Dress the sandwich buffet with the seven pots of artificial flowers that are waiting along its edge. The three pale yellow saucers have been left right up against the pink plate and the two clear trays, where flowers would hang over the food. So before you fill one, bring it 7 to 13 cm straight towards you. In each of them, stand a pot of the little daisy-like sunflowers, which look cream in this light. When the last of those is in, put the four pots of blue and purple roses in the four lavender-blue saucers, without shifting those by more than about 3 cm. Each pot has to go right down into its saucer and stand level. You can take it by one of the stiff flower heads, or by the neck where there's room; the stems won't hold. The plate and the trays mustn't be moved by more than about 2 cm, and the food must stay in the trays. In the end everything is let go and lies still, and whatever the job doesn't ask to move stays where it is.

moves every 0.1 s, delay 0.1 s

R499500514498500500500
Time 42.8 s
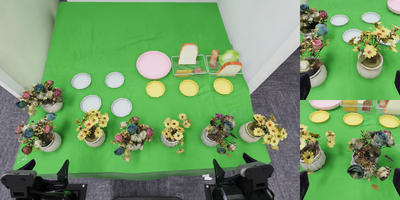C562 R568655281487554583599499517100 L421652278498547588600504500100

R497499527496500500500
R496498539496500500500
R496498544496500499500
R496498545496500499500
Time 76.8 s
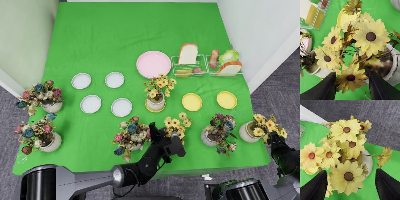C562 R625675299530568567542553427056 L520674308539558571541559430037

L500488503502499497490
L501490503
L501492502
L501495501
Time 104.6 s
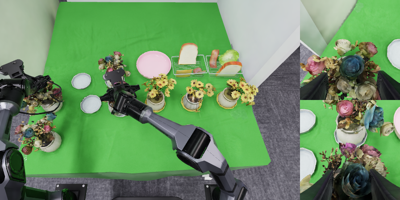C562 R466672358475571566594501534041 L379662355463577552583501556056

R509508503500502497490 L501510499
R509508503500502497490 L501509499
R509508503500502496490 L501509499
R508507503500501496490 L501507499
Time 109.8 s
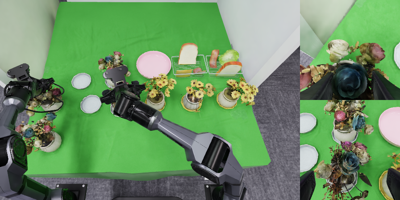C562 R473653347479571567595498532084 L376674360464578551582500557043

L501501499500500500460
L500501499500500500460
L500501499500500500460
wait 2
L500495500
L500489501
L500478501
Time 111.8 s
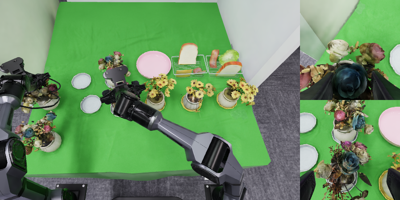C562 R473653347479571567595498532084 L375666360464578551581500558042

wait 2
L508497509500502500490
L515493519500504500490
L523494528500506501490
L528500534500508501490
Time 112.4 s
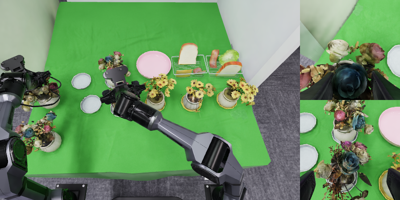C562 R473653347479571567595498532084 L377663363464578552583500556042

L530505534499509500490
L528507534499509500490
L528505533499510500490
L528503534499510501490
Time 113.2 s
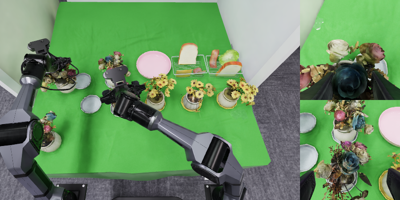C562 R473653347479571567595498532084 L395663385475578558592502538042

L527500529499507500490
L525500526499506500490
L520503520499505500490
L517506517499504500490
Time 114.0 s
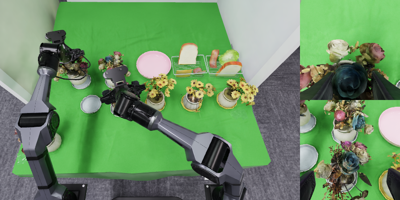C562 R473653347479571567595498532084 L407665397481579559596502528042

L502515503
L502513503
L502511503
L501509503
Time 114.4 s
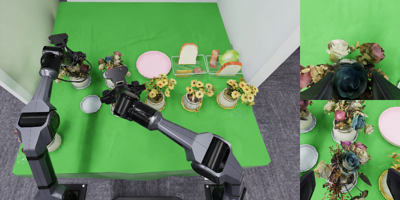C562 R473653347479571567595498532084 L407670397482579558596502528042

L501509503
L501510503
L501507503
L501504502
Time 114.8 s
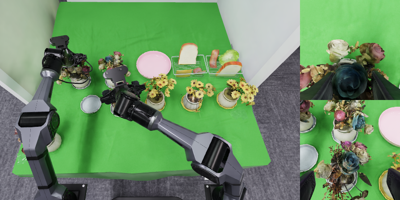C562 R473653347479571567595498532084 L407672398482579558596502528042

L501502502
L501502502
L501502502
L501501502
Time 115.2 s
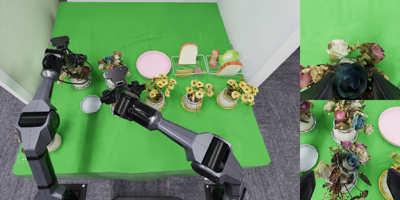C562 R473653347479571567595498532084 L407673398482579559596502528042

L501501502
hold
hold
hold
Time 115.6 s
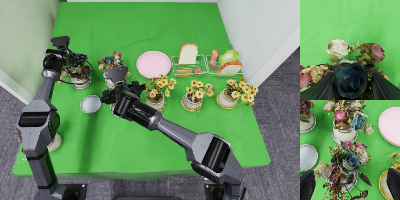C562 R473653347479571567595498532084 L407673398481578559596502528042

hold
hold
hold
hold
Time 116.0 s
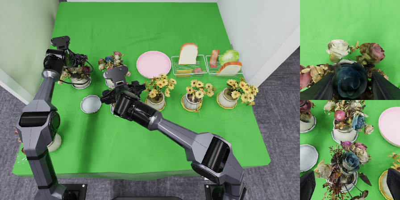C562 R473653347479571567595498532084 L407673398481578559596502528042

hold
L500500500500501500516
L500500500500501500516
L500500500500501500514
L500502498
L500503498
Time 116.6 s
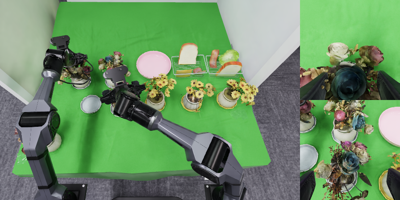C562 R473653347479571567595498532084 L407672399481577560596502528057

L500503498
L500503498
L499503498
L499503498
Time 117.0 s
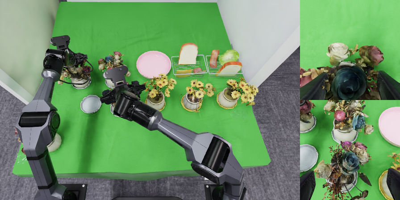C562 R473653347479571567595498532084 L407672399481577561596502527057

L502491491
L505479483499499500500
L504473475
L502471471500498500500
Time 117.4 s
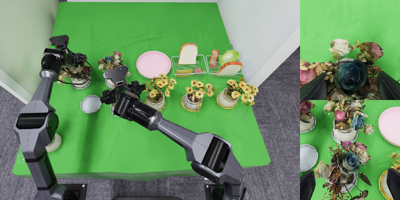C562 R473653347479571567595498532084 L408669395481578559596502527057

L498482466
L493492462500497500500
L489499461500496500500
L487501463501495500500
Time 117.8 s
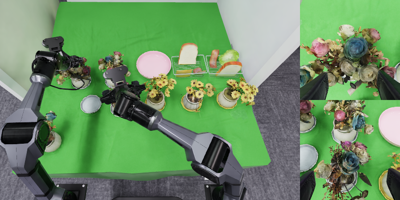C562 R473653347479571567595498532084 L408662384481579558596502528057

L484501463501495500500
L484502463502495500500
L485502462502495500500
L485502462502495501500
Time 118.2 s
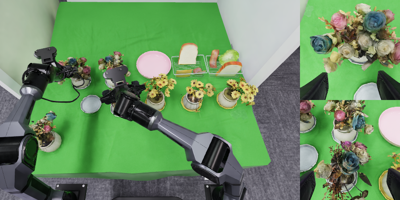C562 R473653347479571567595498532084 L404663370479579557595502533057

L486501462501495501500
L487500462501495501500
L487500462501495500500
L487500462502495500500
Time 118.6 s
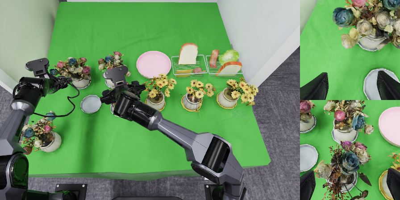C562 R473653347479571567595498532084 L400663356476579556593502537057

L488500461502495500500
L489500461501494500500
L489499461501494500500
L488499461501494500500
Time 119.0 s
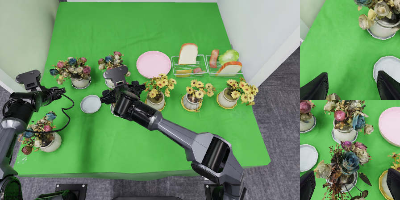C562 R473653347479571567595498532084 L396663343473579555591501542057

L488500460500495500500
L489500460500495500500
L491501459500496500500
L491502458499496500500
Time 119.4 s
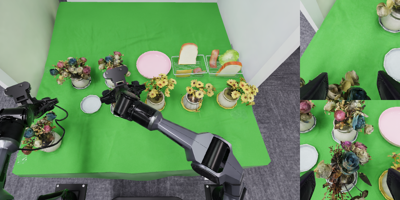C562 R473653347479571567595498532084 L392661330469578555588501548057

L491502458499496499500
L492502459499497499500
L495503472
L496504475499498500500
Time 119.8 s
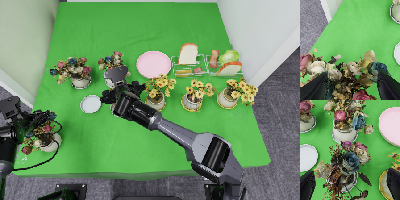C562 R473653347479571567595498532084 L389660316467578554586501552057

L495504477
L495504476499498499500
L496504482
L497507486
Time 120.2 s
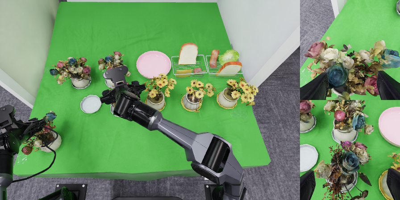C562 R473653347479571567595498532084 L388661309466578553585501553057

L497509489499499499500
L497510491
L496508493
L496507494
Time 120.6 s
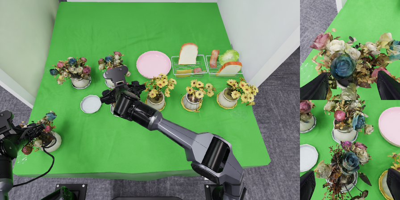C562 R473653347479571567595498532084 L387663305466579552584500554057

L496506494500499500500
L496506494
L496504496
L497503499
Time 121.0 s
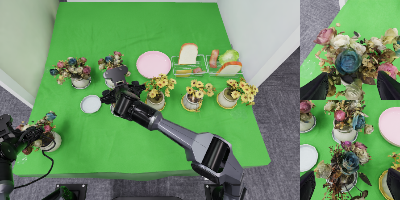C562 R473653347479571567595498532084 L386664303466579551584500554057

L498502501
L499501501
L499501501
L499501501
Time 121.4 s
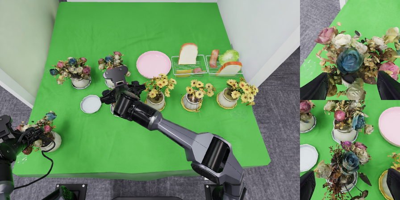C562 R473653347479571567595498532084 L386665302466579551584500554057

L499501501
hold
hold
L497509504500499500500
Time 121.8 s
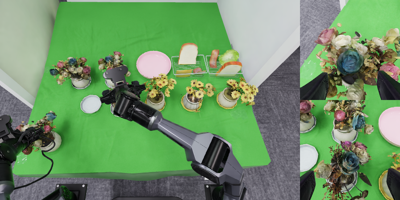C562 R473653347479571567595498532084 L385665303466578552584501554057

L496515507
L495517509500498500500
L496513507
L497511506
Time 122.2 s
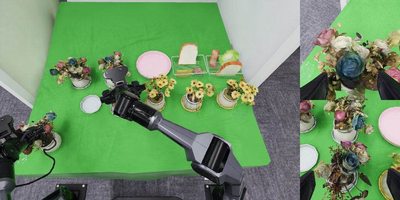C562 R473653347479571567595498532084 L384668304465578552583500556057

L497509505
L497509505
L497509505
L497509505
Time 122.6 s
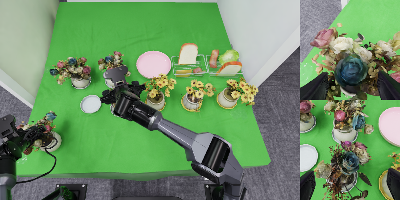C562 R473653347479571567595498532084 L383671306465578552582500557057

L497509505
L498508504
L499505503
L500503502
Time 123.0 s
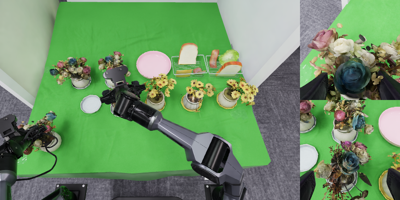C562 R473653347479571567595498532084 L382674307465578551582500557057

L500502501
hold
hold
hold
hold
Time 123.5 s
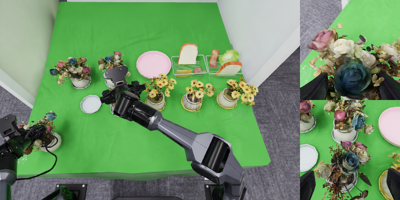C562 R473653347479571567595498532084 L382674307465578551582500557057

hold
hold
hold
L501500500500500500460
L501500500500500500460
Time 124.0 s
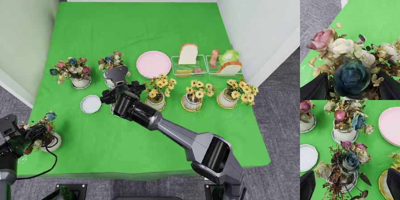C562 R473653347479571567595498532084 L382674307465578551582500557050

L500500500500500500460
L500500500500500500460
L500500500500500500460
L500500500500500500460
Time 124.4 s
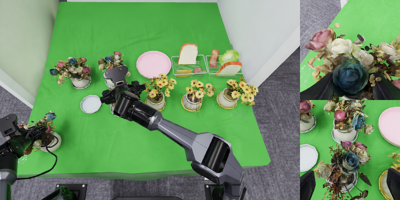C562 R473653347479571567595498532084 L382674308465578551583500556042

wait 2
L499494500
L498490500501499500490
L498478500
L499467501
L498469502
L496475503504499502490
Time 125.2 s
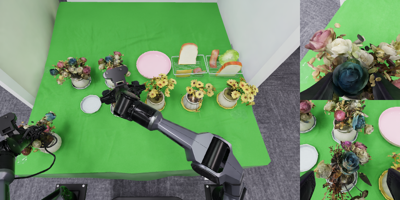C562 R473653347479571567595498532084 L383671307467581549583500556042

L496484503504499502490
L497487503503499502490
L496486503504499503490
L496486503504499503490
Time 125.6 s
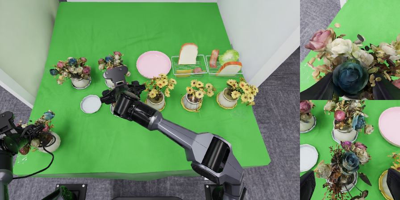C562 R473653347479571567595498532084 L383669307467580549583500556042

L496488503503499502490
L498492503
L499496502
hold
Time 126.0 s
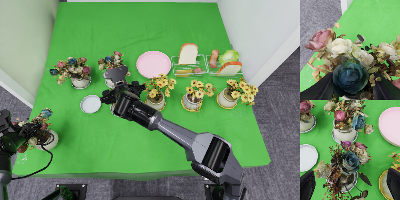C562 R473653347479571567595498532084 L382666308465578551582500557042

hold
hold
L508497510500501500490
L516493520500502500490
L522495530500503500490
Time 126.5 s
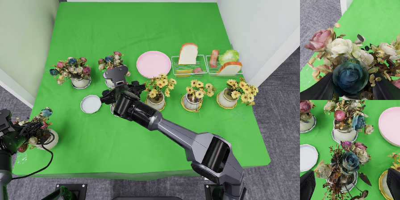C562 R473653347479571567595498532084 L383665309465578552583500556042

L524500533500503500490
L525504534499503499490
L525505534499503500490
L525504535499503500490
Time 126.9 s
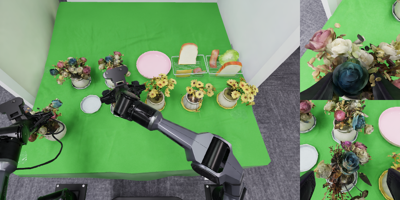C562 R473653347479571567595498532084 L391664319467578553585500553042

L525504535499503500490
L525503534499503500490
L526503534499503500490
L526502533499503501490
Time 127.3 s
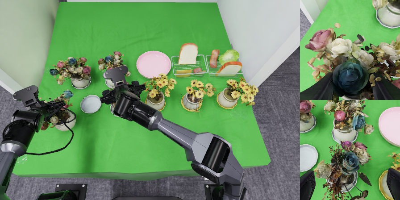C562 R473653347479571567595498532084 L400665331469578554587500550042

L525502533499503501490
L525502533499503501490
L525501533
L525501532498502501490
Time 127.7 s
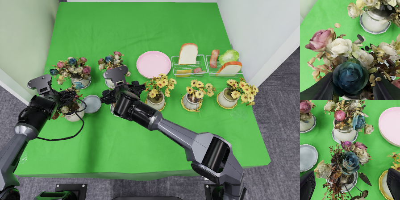C562 R473653347479571567595498532084 L408664343471578555588500547042

L525500532
L522501528498502501490
L520502525
L516504520499502501490
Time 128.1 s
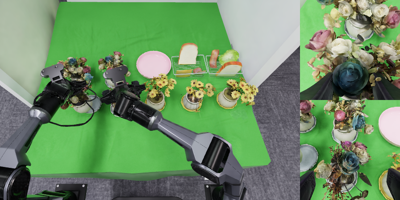C562 R473653347479571567595498532084 L416664354472578556589500546042

L514506517
L509510511
L506513507
L503515503
